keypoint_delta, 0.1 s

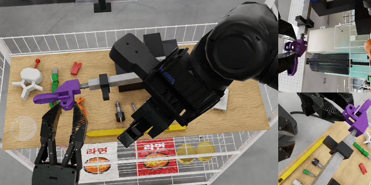R -24 640 209, -42 91 -3, 58 30 75, 11. L -141 589 248, 13 -34 93, -99 -4 13, 22. Camera 774, 0 90 43, 100 0 0

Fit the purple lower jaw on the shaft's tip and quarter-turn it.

R500500500503502503497499496 L507499501521501496477499502
